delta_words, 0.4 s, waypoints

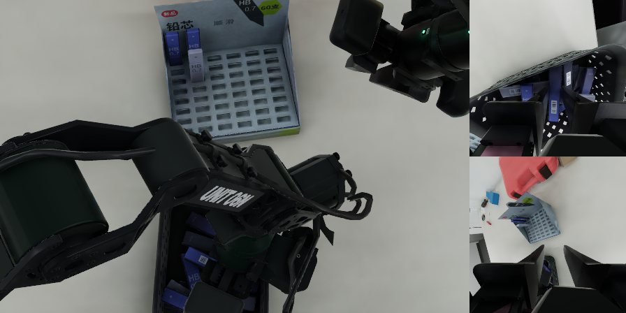R 157 642 389, -43 85 29, 84 50 -20, 32. L 2 797 191, -11 99 -8, -38 -12 -91, 18. Camera 838, 1 92 40, 100 -1 0

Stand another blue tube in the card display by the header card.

R left 20 up 6 near 18 tipaway 1 ccw 19 tipright 2 open 1 L right 6 up 74 away 15 tipaway 1 cw 13 tipright 9 close 18
